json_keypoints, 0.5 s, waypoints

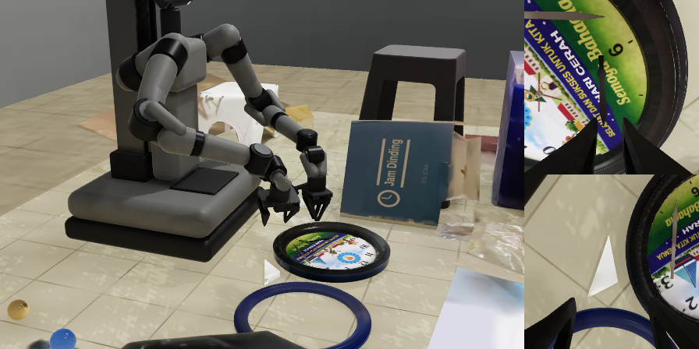R 369 -158 171, -22 26 -94, 76 65 0, 59. L 424 66 99, 1 -3 -100, -65 76 -3, 20. Camera 894 -1642 881, -33 88 -34, 93 35 0
{"right": {"points": [395.7, -189.0, 283.6, 338.9, -182.9, 171.0, 398.9, -132.2, 170.9]}, "left": {"points": [421.9, 69.2, 218.6, 410.7, 81.1, 98.0, 436.8, 50.7, 99.3]}}

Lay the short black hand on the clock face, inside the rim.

{"right": {"points": [395.8, -188.8, 283.5, 338.2, -183.3, 170.9, 399.7, -131.4, 170.8]}, "left": {"points": [375.1, 148.3, 278.8, 348.7, 177.9, 158.7, 401.2, 117.3, 159.0]}}
